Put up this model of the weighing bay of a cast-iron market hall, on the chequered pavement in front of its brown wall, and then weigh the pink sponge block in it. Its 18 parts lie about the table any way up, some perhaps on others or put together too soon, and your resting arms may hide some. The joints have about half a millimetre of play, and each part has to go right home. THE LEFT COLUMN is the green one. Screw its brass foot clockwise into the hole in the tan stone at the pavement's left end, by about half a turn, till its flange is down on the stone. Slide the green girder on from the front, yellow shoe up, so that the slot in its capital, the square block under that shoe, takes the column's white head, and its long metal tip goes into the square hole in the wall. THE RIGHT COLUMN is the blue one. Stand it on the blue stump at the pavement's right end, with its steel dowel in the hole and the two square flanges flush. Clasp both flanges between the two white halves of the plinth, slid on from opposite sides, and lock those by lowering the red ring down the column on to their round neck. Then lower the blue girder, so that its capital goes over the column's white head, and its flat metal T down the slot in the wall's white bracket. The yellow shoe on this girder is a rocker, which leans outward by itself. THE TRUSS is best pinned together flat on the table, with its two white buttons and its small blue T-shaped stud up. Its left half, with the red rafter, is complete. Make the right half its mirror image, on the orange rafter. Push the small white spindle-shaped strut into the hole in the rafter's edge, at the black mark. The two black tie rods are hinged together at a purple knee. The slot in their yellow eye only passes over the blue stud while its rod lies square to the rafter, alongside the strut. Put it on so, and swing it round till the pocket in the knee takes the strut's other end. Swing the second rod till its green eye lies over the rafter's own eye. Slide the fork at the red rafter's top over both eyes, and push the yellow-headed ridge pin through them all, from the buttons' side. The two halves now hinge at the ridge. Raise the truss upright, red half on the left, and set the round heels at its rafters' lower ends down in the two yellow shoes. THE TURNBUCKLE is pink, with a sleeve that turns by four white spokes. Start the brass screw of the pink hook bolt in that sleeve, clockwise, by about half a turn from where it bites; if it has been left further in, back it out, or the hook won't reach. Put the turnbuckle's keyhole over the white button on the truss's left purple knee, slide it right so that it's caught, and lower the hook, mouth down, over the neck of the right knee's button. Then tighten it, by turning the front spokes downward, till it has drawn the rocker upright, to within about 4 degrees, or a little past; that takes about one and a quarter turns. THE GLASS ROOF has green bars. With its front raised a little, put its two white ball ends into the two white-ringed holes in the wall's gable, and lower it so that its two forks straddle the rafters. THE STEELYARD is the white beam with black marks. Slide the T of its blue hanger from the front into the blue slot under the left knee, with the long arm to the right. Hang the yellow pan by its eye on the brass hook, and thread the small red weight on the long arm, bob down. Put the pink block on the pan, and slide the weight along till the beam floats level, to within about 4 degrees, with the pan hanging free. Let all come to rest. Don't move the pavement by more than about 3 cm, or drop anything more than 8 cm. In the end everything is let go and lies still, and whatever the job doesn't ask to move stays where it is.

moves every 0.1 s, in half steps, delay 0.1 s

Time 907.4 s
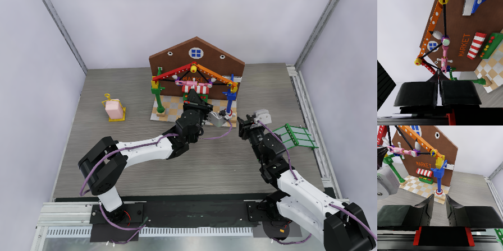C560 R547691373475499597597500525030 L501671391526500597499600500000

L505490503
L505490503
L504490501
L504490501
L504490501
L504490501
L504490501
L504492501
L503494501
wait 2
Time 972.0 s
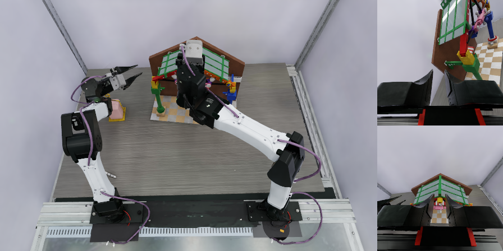C560 R500640397511498599599504489028 L447674420589483543543563435029

R500512487496502493500
R500514494495502491500
R501516497495502491500
R499516498495502491500
R499516498493502492500
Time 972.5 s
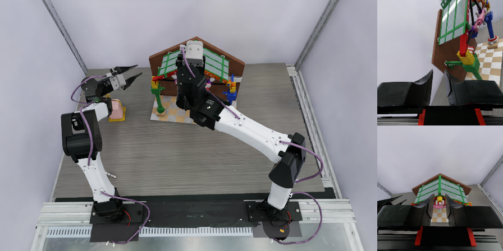C560 R500639395511498599599505489028 L447674420589483543543563435029

R499516498493502492500
R497516499496500493500
R497512499496500495500
R497510499
R497510499
R497510499
R497510499496500495500
R497510499496500495500
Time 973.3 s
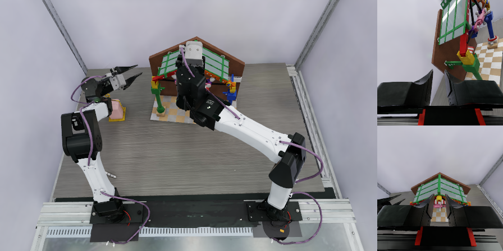C560 R500640395511499599599503489028 L447674420589483543543563435029

R497510499
R497506499
R496506499
R497506499
R496506499
R496504499
R497506499
R497504499
R497504499
R498506501
R498504501
R496506499 L484510484491490497514
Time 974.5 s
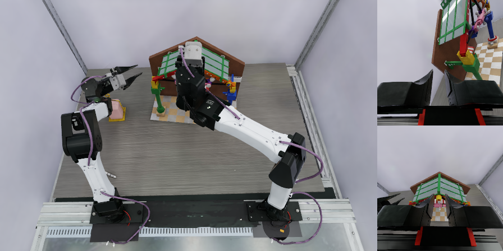C560 R500640395511499599599502489028 L447674420589483543543563435029

R497504499 L471522469479480492514
R498504501 L458530455469470489510
R498504501 L447518452469462489500
R498504501 L438516457470456491500
R498504501 L438526459466456492500
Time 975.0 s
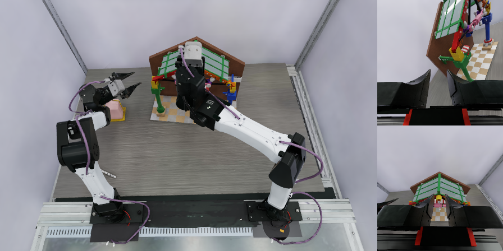C560 R500640395511499599599502489028 L444678412583487554553551432043

R497506499 L441538460462456493500
R498504501 L441546460459456496500
R498504501 L440552458458458499500
R496504501 L440554456456458500500
R498502501 L441560454453460503500
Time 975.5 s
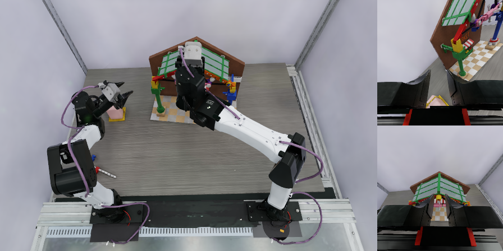C560 R500640395511500599599501489028 L435681403567498574570537439043

L442564451451462503500
R496502501 L444568449449464506500
R496502501 L444572444447464506500
L446574442446466509500
L447570441446468509500
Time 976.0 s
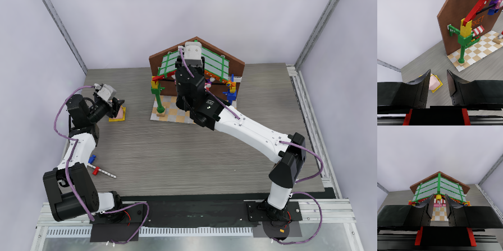C560 R500641395511500599599501489028 L425687395548520586582525448043

L447560441447470511500
L446546444450472514500
L446538444452474515500
L447538441452476515500
L447540439450478516500
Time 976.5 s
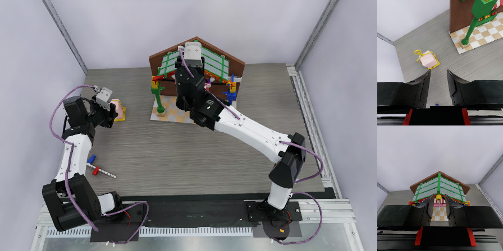C560 R500641395511500599599501489028 L417697385530549582589516457043

L449538439449480518500
L449538441449484518500
L451544440447486517500
R498504501 L451548438444486516500
R496506501 L450546436444488516500
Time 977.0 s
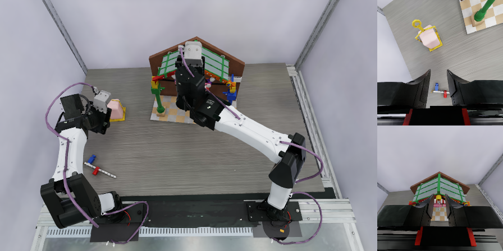C560 R500640395511500599599501489028 L408703375515573566592515464043

R496506501 L452540436444490516500
R496506501 L450538436446492515500
R499506503 L452538436444496516500
R499506503 L454538435444498514500
R499506503 L454536435444500514500
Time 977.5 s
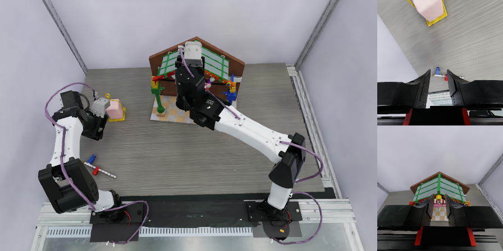C560 R500640394511500599599501489028 L400710364503592540593512465043

R499506503 L454534435445500513500
R499506503 L453534433445502511500
R499506503 L456534434445504511500
R499504503 L468524452458504507500
R499504503 L476528464468504504500
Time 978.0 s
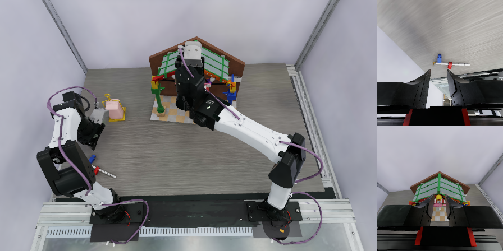C560 R500640395511500599599501489028 L392717354495600508592508461043

L483528474478504503500
L483532480484502501500
L488532483485502500500
L491534484489502497500
L496536487491500497500
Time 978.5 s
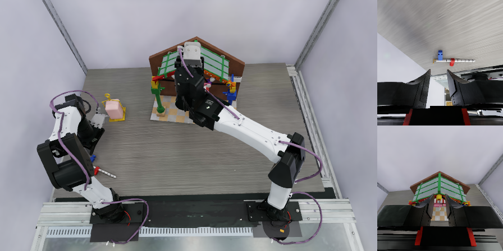C560 R500641395511500599599501489028 L389721351492600498591506458043

L496536489492500496500
L497536490495500497500
L498536492
L498536492
L498530494
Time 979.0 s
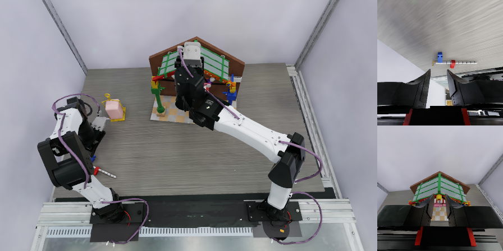C560 R500641395511500599599501489028 L389725350492600497591506458043

L498524492495500497500
L498518492494500496500
L499516490494500496500
L501516489494500496500
L501516489494500496500
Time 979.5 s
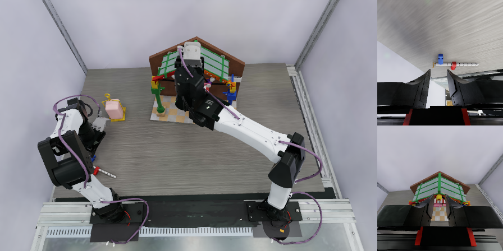C560 R500641395511500599599501489028 L388726351492600497590506458043

L501516491494500496500
L501516491494500496500
L501516489494500496500
L501516489494498496500
L501516489494498496500
L501516489494498496500
L503516489494498496500
L503516489494500496500
L503514491494500496500
L502512493
L502510493
L502510493
L503510495
L503510495
L502510493
L503508495
L503508495
L503508495
L503508495
L503508495
L503508495
L501506496
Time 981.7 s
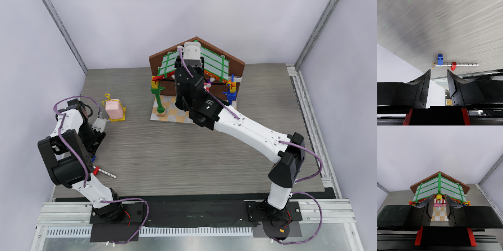C560 R500641395511500599599501489028 L388728350492600496591505458043

L501502496
L501502496
L501502497
L501502497
L501502497
L501502497
L501502497
L503502497
L503502497
L503500497
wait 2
L501516496
L498528494502500499500
L499530496
L497528503
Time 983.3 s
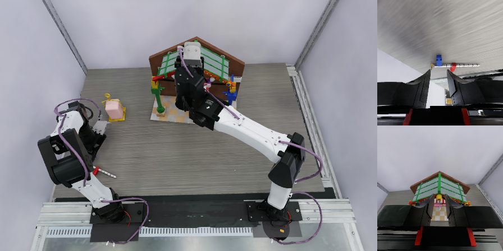C560 R500641395511500599599501489028 L388730348493600493591503458043

L495524510506500500500
L497522509506500500500
L496522508
L498520507
L499516509
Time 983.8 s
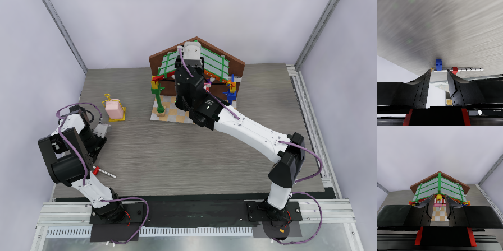C560 R500641395511500599599501489028 L388735348493600494591504458043

L500518506
L499518509
L500516506
L500510506
L500506506
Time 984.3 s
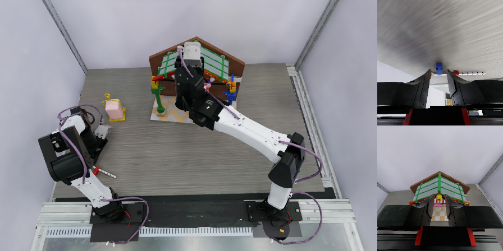C560 R500641395511500599599501489028 L387738348493600495591504458043

L502502506
L502502506
L501502504
L501502504
L503502503
L503502503
L503502503
L504502505
L504502505
L503502503
L503502503
L503502503
L503502503
L503500503
L503500503
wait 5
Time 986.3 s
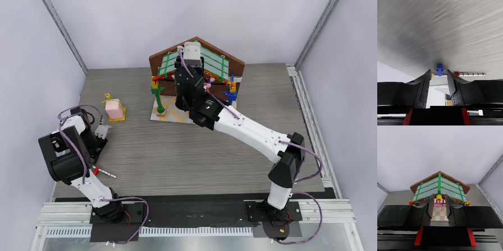C560 R500641395511500599599501489028 L387738348493600496591504458043

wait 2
L501500502500500500460
L501500502500500500460
L500500500500500500470
L500500500500500500485
L500500500500500500485
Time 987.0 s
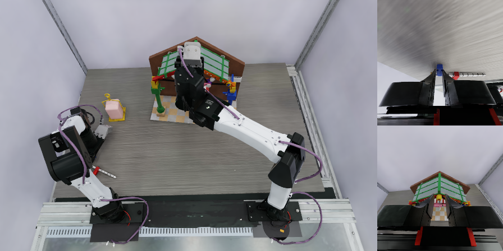C560 R500641395511500599599501489028 L387738348493600496591504458015

L500500500500500500485
L501490502
L503480501
L503468503
L504458505
L504444507
L505436509
L507428508506498500490
L511426509508498499490
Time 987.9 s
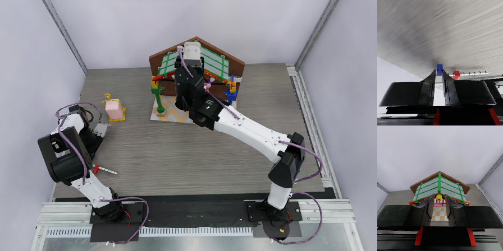C560 R500641395511500599599501489028 L388734349494600495591503458015

R522492484502494514500 L516426505511496494490
R545484469504486526500 L521426506512496492490
R550486461507480540500 L528426508517494488490
R550468459513478553500 L530426509519494488490
R538470469513478561500 L537428511522492484490
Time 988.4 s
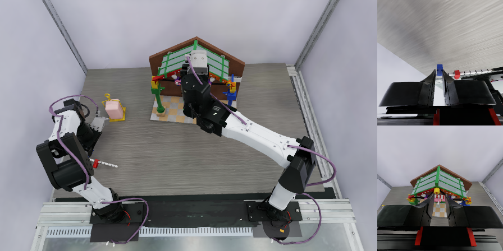C560 R504645390505503600600506495028 L390724350498600502591503459015

R520494479511476560500 L542428514526492483490
R505512484508474556500 L548430518529492480490
R500518485508472556500 L553430521531490479490
R501512483506472559500 L560432525535490478490
R505500482507472561500 L564434530539488477490
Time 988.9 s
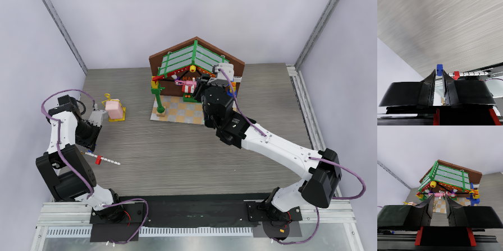C560 R508652386492501600594534507028 L397715352507599515592499462015

R506494479508472563500 L572436534543488476490
R503492478508470563500 L579440536544486473490
R503498478505470561500 L584448538546486473490
R501498479504468560500 L585452542548484472490
R501498477502468558500 L584452546552484473490
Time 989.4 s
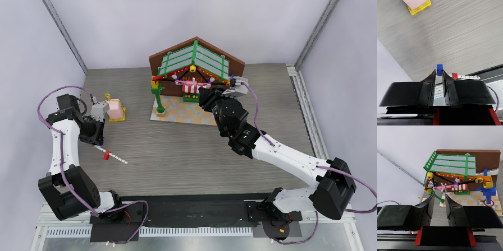C560 R509661382477499597578560518028 L409706356518591538594495467015

R500496475502468558500 L584448553557482473490
R500494473500468559500 L582444558562482476490
R500494473499466557500 L581440562564480477490
R500494475499466557500 L576438568565480479490
R502492472499466555500 L571434570565476481490
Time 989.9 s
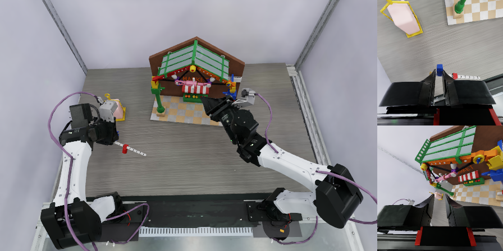C560 R510670378463498593554581523028 L425702360525574562596492472015

R499492471499464555500 L563432572567474485490
R498492469496464554500 L559430573567472487490
R495498472496464554500 L553424573569470486490
R488510475493464551500 L549420575569468486490
R474528485493466544500 L542418571565468487490
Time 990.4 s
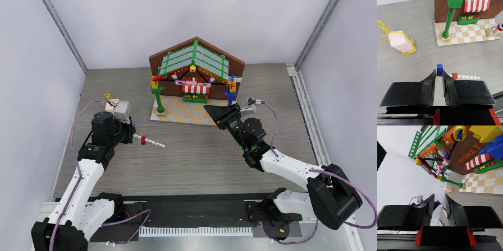C560 R512678374449494586526594522028 L441700367525552581596494474015

R463534491495468542500 L536416566563470488490
R463520497502474537500 L523418560557472488490
R477490495508482531500 L527424557555472487490
R492456494516490524500 L534424554555474487490
R500438494519496519500 L546424552555478487490
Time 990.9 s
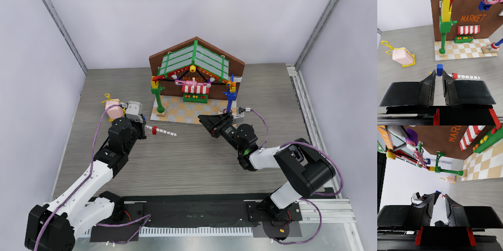C560 R506693373438496578507599511028 L451696374519531593598500480015

R503448497517498513500 L548424552555478487490
R504460499513500508500 L543420549552478485490
R504466499511500507500 L543418547550480486490
R504470501510500505500 L539420542542482487490
R504470501510500505500 L540420540536484486490
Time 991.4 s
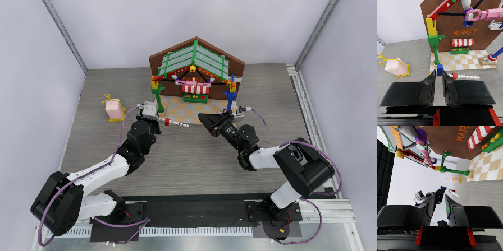C560 R505690373437491577503599514028 L463695381515514598599503485015

R504470501510500505500 L542416539529486484490
R504470501510500505500 L546412540526488483490
R504470501510500505500 L547418535524490484490
R504472501510500505500 L546432533520492485490
R504474501508500504500 L543442530517492488490
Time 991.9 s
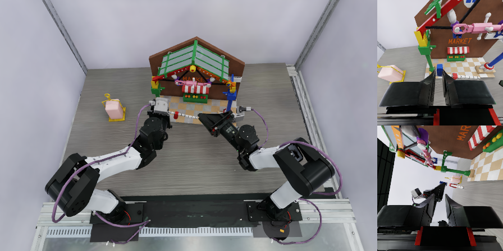C560 R505689373437489577502599515028 L472692387512508599599503488015

R503478501508500504500 L543442528517492486490
R501484502 L540442527517492486490
R501488502 L540442525517494486490
R501492502 L538444526515494487490
R501494504 L535446524515494487490
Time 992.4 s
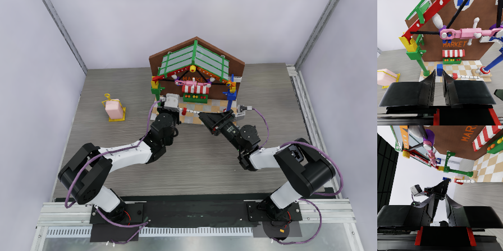C560 R506687372437486576500598518028 L481691391512507599599504488015

R501494504 L535446523515494487490
R501496504 L531450519513494487490
R501496504 L521450514513494487490
R499496503 L514448517513494487490
R499496504 L508450518513494487490
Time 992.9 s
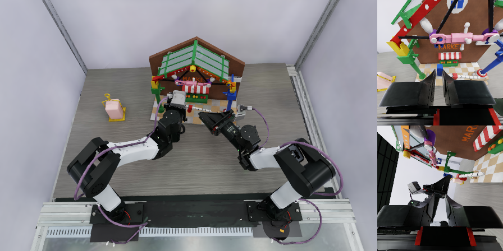C560 R506686372437486576500598518028 L486691394512506599599503488015

R501496504 L506452525513494487490
R499496504 L505456528513494489490
R499496503 L505456522513494489490
R501496504 L502452525513494489490
R501496504 L500446527513494487490
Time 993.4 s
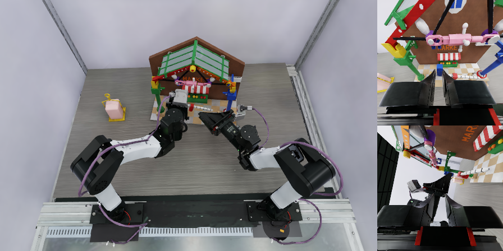C560 R506686372437486576500598518028 L488691395512506599599504488015

R499496504 L500444525515494487490
R499496503 L499450521513496487490
R499496504 L499456515511496490490
R501496504 L498458513511496490490
R501496504 L498456513511496490490
R499496504 L500456513511496490490
R499496504 L500456513511496490490
R499496503 L500456513511496490490
R499496503 L500456513511496490490
R499496504 L500456513511496490490
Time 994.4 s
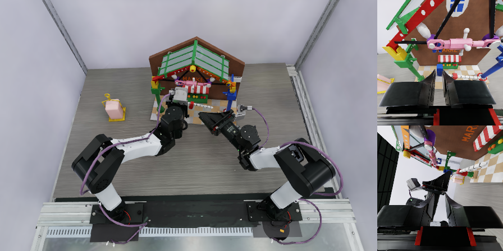C560 R506686372437486576500598518028 L488690397511505599599503489015

R501496504 L499460511511496490490
R499496503 L496470508508496491490
R499496504 L497484503504498494490
R501496504 L497492503
R499496504 L496492501
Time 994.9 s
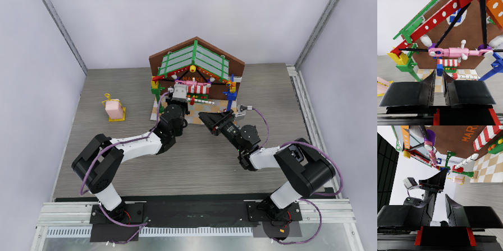C560 R506686372437486576500598518028 L488686399510501599599500490015

R499496504 L496492501
R499496504 L498492501
R501496504 L498492501
R499496503 L498492501
R499496503 L498492501
R499496503 L498492501
R501496504 L498492501
R501496504 L498494501
R499496503 L498494501
R499496503 L498496501
R501496504 L498496501
R499496504
R499496503
R501496504
R499496504
R499496504
R499496503
R499496503
R501496504 L499498503
R501496504 L497498505
R499496503 L497498505
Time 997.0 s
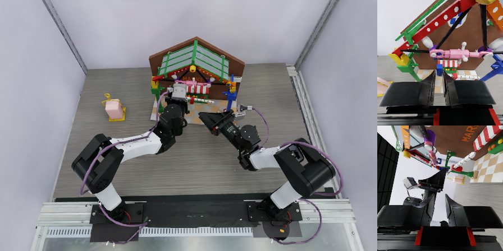C560 R506686372437486576500598518028 L488685399509500600600499491015

R499496503 L498500507498498501490
R501496504 L502500506
R501496504 L502502506
R499496503 L500510506494500502490
R499496503 L498518507492500502490
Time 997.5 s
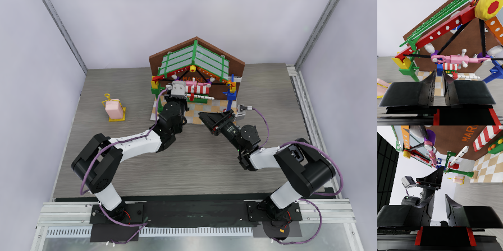C560 R506686372437486576500598518028 L487682400508498600600497492015

R499496504 L499520504492500502490
R501496504 L503520501492500502490
R501496504 L504524499493502504490
R499496503 L504522499493502504490
R499496503 L504522499493502504490
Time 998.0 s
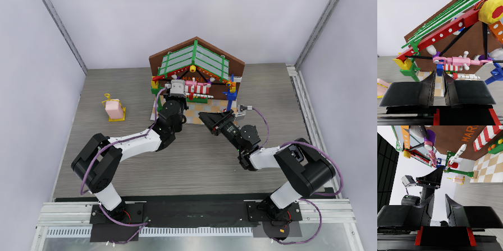C560 R506686372437486576500598518028 L487681401507498600600496493015

R501496504 L504522499493502504490
R501496504 L504522499493502504490
R499496504 L504522499493502504490
R499496503 L504522499493502504490
R501496504 L504520499493502504490
R501496504 L504518499495502504490
R499496504 L503512501
R499496503 L503508501
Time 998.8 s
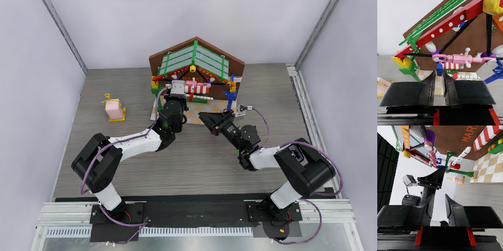C560 R506686372437486576500598518028 L486683401507501600600498493015

R499496503 L503506501
R501496504 L502504499
R501496504
R499496504
R499496503 L503502501
R501496504 L503500503
R501496504 L501500504
R499496503 L502500506
R499496504 L502500506
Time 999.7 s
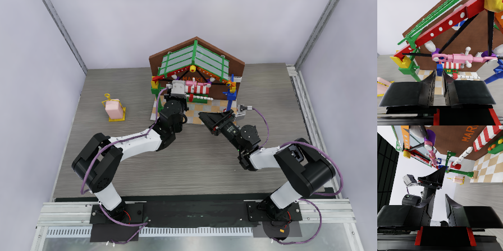C560 R506686372437486576500598518028 L486684401507501600600498493015

R501496504 L504498505
R501496504 L504500505
R499496503 L505500503
R499496503 L505500503
R499496503 L504502501
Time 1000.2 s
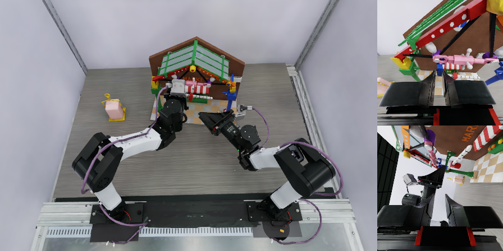C560 R506686372437486576500598518028 L486684402507502600600498493015

R501496504 L504500501
R501496504 L504500501
R499496503 L504500501
R499496504 L504500501
R499496504 L504500501
R499496503 L504500501
R499496503
R501496504
R499496503
R499496503
R501496504
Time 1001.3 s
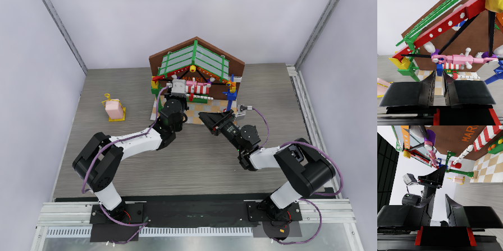C560 R506686372437486576500598518028 L487684402508502600600499492015

R499496503 L501496502
R499496503 L501496502501500502490
R501496504 L501496502
R501496502
R499496503
R499496504
R501496504
R499496503
R499496503
R501496504
R499496503
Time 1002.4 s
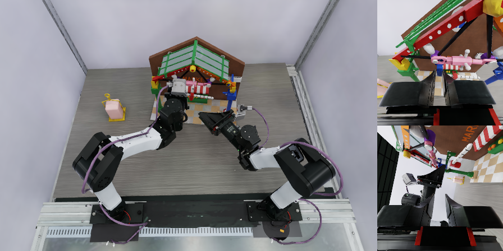C560 R506686372437486576500598518028 L487683402508501600600498492015

R499496503
R501496504
R499496503
R499496503
R501496502 L499500503
R499496503 L499502504
R499496503
R499496503
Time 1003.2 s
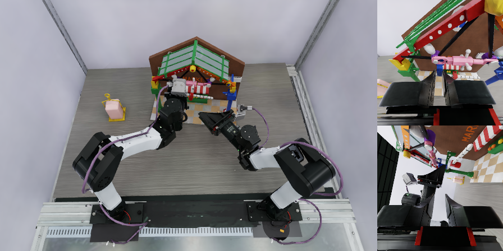C560 R506686372437486576500598518028 L487683403508502600600499492015

R499496503
R499496503
R499496503
R499496503
R499496503
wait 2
